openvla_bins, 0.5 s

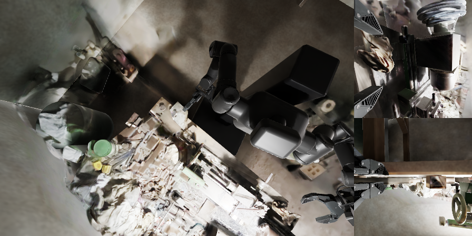R 52 -54 1190, -66 74 -8, -4 -14 -99, 15. L 672 494 887, -63 58 52, -63 -77 10, 108. Camera 1176, 1 -14 -99

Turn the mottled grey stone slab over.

130 121 102 120 201 123 0 128 128 128 128 128 128 255
